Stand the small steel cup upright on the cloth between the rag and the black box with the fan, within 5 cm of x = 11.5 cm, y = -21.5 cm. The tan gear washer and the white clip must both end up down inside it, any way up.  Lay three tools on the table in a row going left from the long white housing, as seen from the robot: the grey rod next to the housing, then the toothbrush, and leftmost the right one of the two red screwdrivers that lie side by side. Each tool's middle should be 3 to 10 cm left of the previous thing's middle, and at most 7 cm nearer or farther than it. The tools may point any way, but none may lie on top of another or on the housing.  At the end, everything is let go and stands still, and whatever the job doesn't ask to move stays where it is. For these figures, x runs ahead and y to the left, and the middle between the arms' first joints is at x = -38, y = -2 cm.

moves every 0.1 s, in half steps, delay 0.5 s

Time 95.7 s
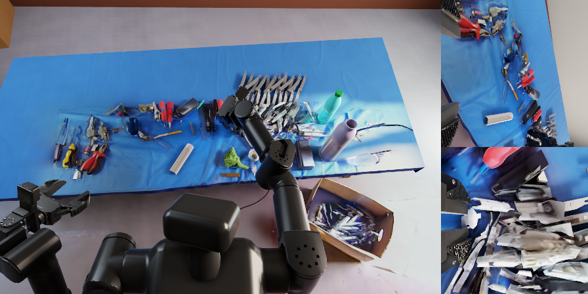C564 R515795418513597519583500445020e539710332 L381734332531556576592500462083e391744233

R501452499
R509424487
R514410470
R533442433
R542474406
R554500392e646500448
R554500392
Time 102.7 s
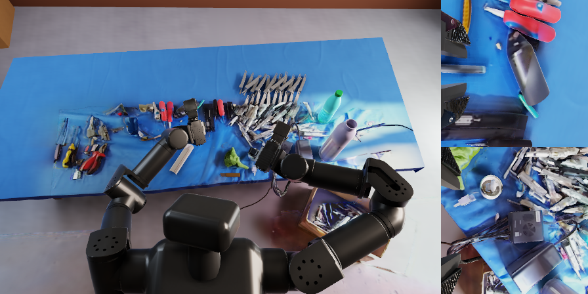C564 R547764363520593532586499449083e609687302 L468792420484582555596500527035e422734321

L504504496497502500490
L504504496497502500490
L504504496499500499490
L503504497
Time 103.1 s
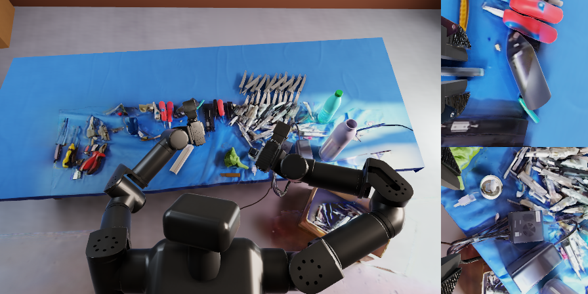C564 R547764363520593532586499449083e609687302 L466794421483581556596500529019e422733321

L503504497
L503504497
L503504497
L503504497
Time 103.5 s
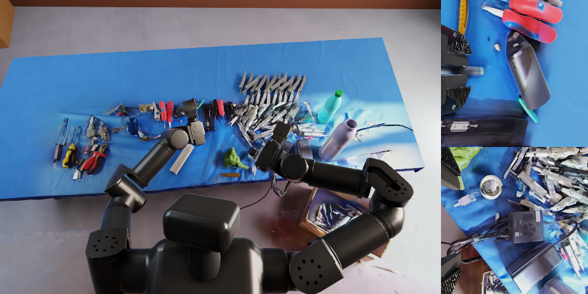C564 R547764363520593532586499449083e609687302 L466794421483581556596500528012e423733321

L503504497
L501504499
L501504499
L501478499
L501452499
L485418489501508501490
L467398483504514501490
L437430454504526501490
L421468426503538500490
L405498409501544501490
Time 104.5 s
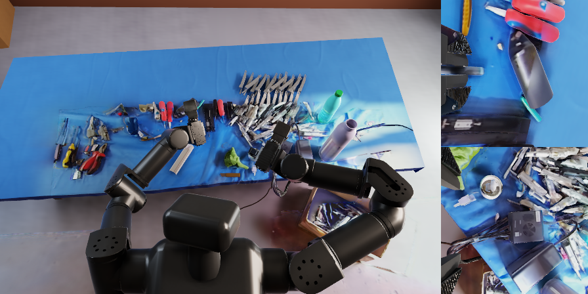C564 R547764363520593532586499449083e609687302 L468792419484583554596501528012e420733321

L409500407501544501490
L412506413501540501490
L415516415501538501490
L438542447502522504490
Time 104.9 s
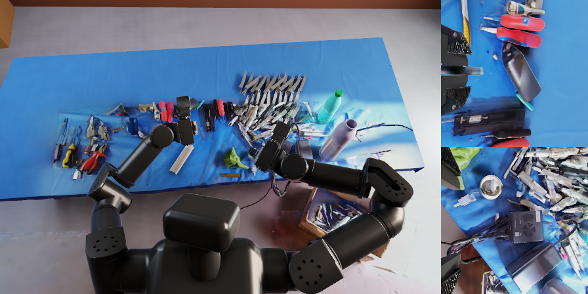C564 R547764363520593532586499449083e609687302 L459779409495582557600500508012e404730315

L462564474502508504490e482514457
L492556488e503526476
L494538495
L497520503
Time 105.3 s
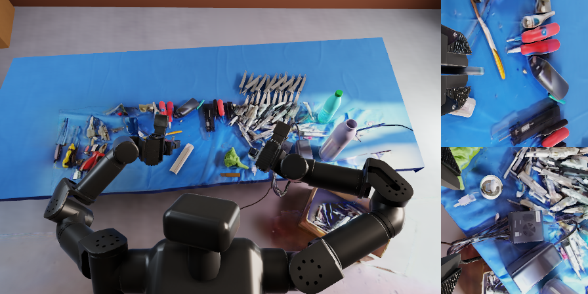C564 R547764363520593532586499449083e609687302 L446780393512582556598499480012e383727302

L496516504
L500510503
L499504504
L499498504500498500515
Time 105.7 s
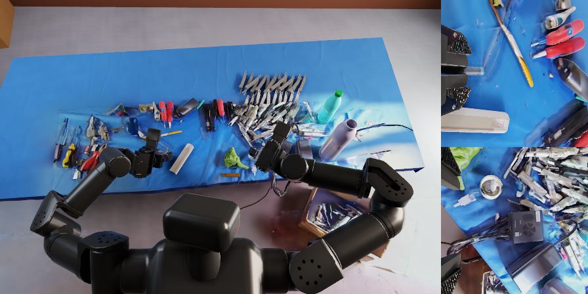C564 R547764363520593532586499449083e609687302 L439792387515582555596500473012e376727293

L499498501500498500515
L499498501501500501513
L496496504501500501506
L497496503
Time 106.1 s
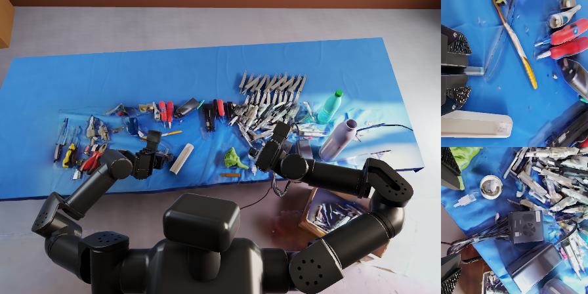C564 R547764363520593532586499449083e609687302 L439794387515582556596500473012e377728292

L499498501
hold
hold
hold
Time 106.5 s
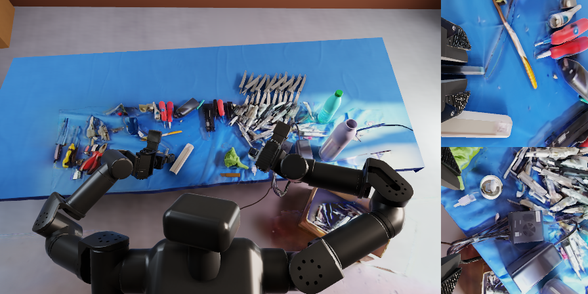C564 R547764363520593532586499449083e609687302 L439794387515582556596500473025e377728292

L499472499
L498448496
L488432513503520500509
L479434527503538500509
L463456544503544503507
L473482533501530501500
L473500530500530503500
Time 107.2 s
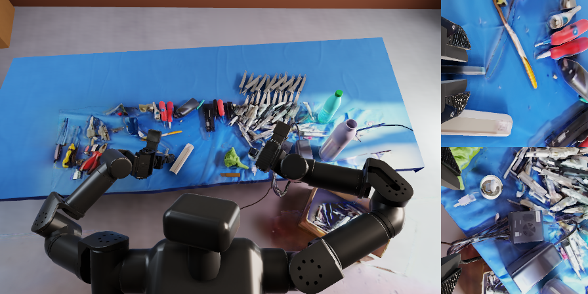C564 R547764363520593532586499449083e609687302 L439790386515582555596500474026e376726293

L484502518499526501500
L471498533502534504500
L478500537500548500500
L472502531502534504500
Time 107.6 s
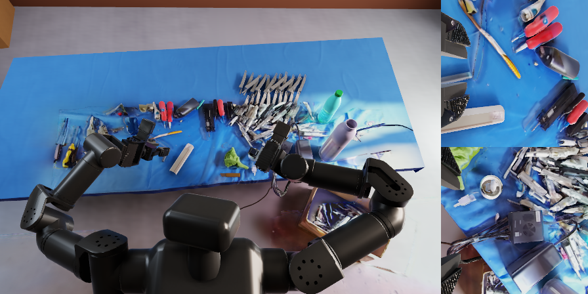C564 R547764363520593532586499449083e609687302 L435781392530581550586500449034e373718297

L469502531502538504500
L476502535500554500500
L461502546500552503500e542504552
L471502541500546503500e557510559
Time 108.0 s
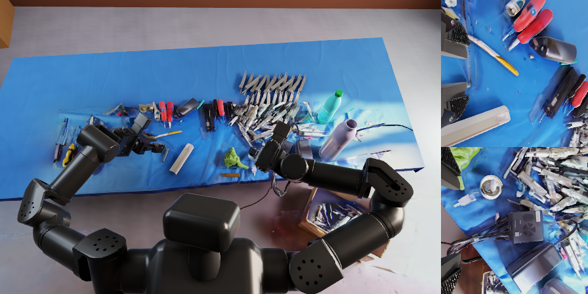C564 R547764363520593532586499449083e609687302 L432781397543581539568499427034e373714300

L483502533501532501500
L486502525500522500500
L495502512500512500500
L500502506
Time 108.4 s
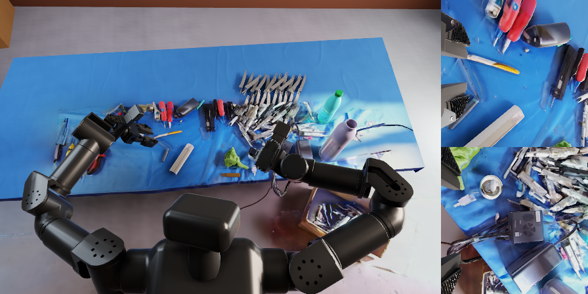C564 R547764363520593532586499449083e609687302 L426781403553582523540500408034e377711307

hold
hold
hold
hold
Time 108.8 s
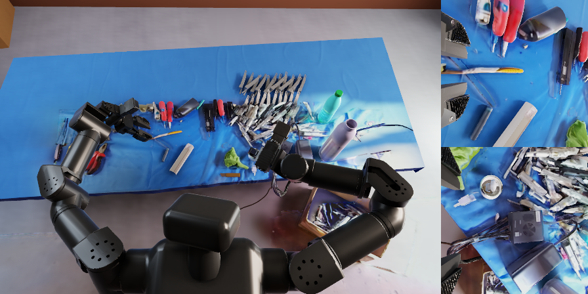C564 R547764363520593532586499449083e609687302 L422781408556582514523500403034e385712315

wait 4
L519514503
L536528508
L546540506
L544544505
L533536503
L521528500
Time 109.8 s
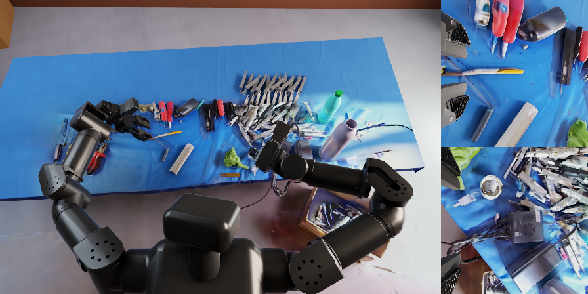C564 R547764363520593532586499449083e609687302 L424782409556582514523501403034e387713316

L506524500
L504526498
L501526499
L503526497
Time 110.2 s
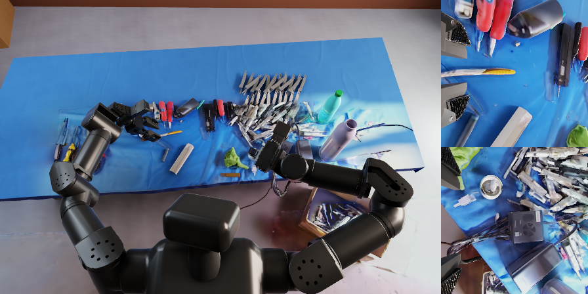C564 R547764363520593532586499449083e609687302 L432788410556582514523501403034e391715319

L500516497499500499466
L500508497499500499466
L497504497497500500475
L497506497499500501491
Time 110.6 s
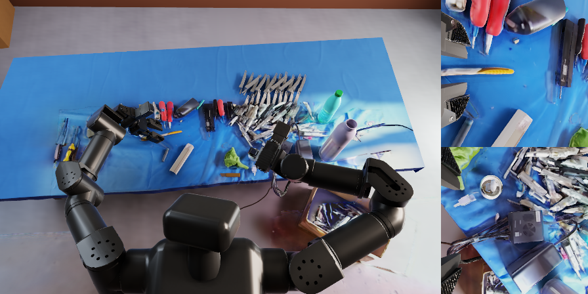C564 R547764363520593532586499449083e609687302 L435793411556582514523501403034e394717320

L497506497499500501491
L497506497500500500491
L497506497
L497504497
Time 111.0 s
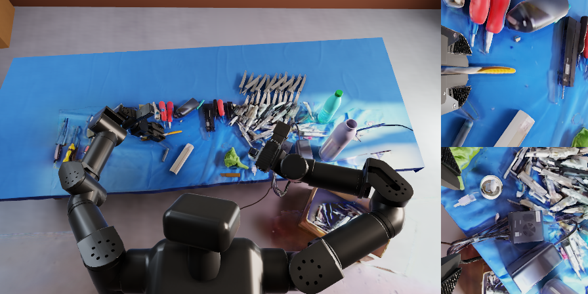C564 R547764363520593532586499449083e609687302 L435794411557581514522501403011e396718320

L497504497
L497504497
L497504497
L497504497
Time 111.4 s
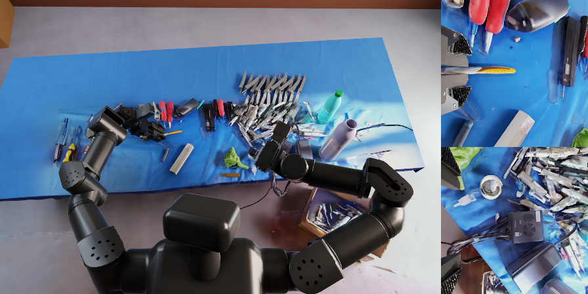C564 R547764363520593532586499449083e609687302 L435794411557581514522501402011e396718320

L497504497
L497504497
L499476499
L499448499
L497416492500486500491
L494398486503474500491
L486430468503458500491
L482470454503444500491
L481498440499440499491e452536422
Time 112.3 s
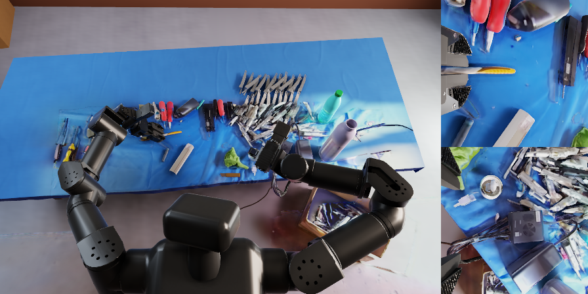C564 R547764363520593532586499449083e609687302 L435792410556582513522500403011e392716318

L483496441500440497491e472550429
L484494443501440496491
L480494442500440497491
L484498443500438497491
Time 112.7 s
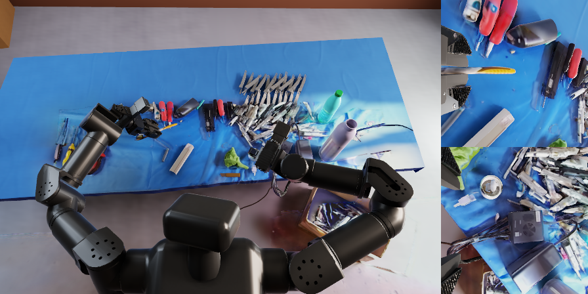C564 R547764363520593532586499449083e609687302 L431779405548582531552501414011e380715308

L487504443501438496491
L489538452501456493491e546586440
L490570464501472493491e505540432
L489568477499490499491
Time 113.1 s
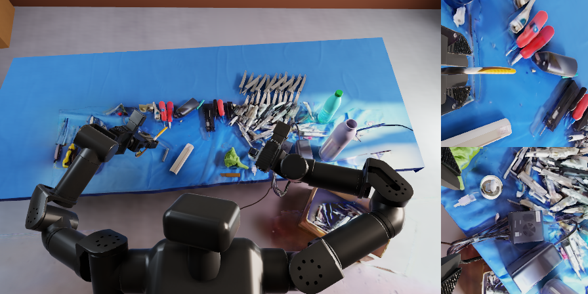C564 R547764363520593532586499449083e609687302 L426780394529582549584502446011e378726296

L497544489
L500524500
L500518500e484486497
L499510501e482482500
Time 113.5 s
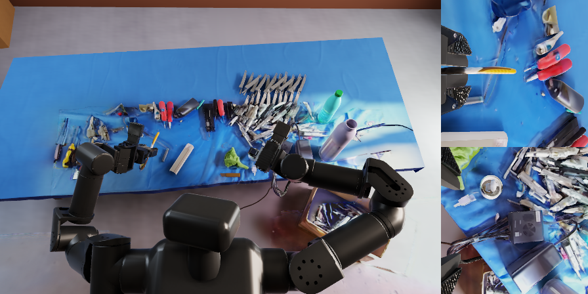C564 R547764363520593532586499449083e609687302 L424787386516581556596500473011e384740287

L496504502
L499500501500498500516
L499498501500498500516
L499498501500500500514e492490503
